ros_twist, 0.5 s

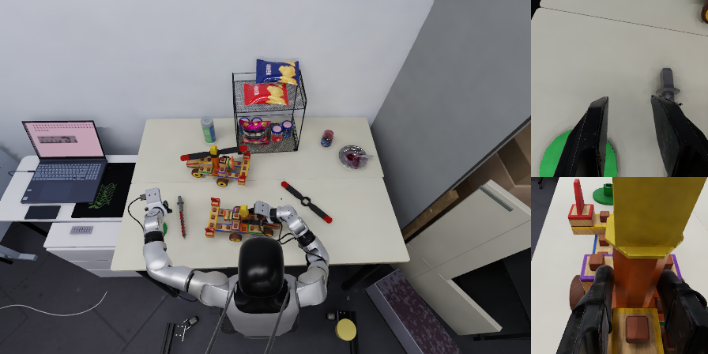R 302 61 140, 11 92 -37, 99 -9 7, 28. L 369 412 115, 71 19 -67, 25 -97 0, 30. Camera -157 8 1169, 53 -2 -85, -1 -100 2

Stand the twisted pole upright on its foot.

right_twist: {linear: {x: 0.006, y: -0.008, z: -0.032}, angular: {x: -0.04, y: 0.09, z: -0.07}}
right_gripper: {position: 0.000}
left_twist: {linear: {x: 0.000, y: 0.000, z: 0.000}, angular: {x: 0.00, y: 0.00, z: 0.00}}
left_gripper: {position: 0.030}
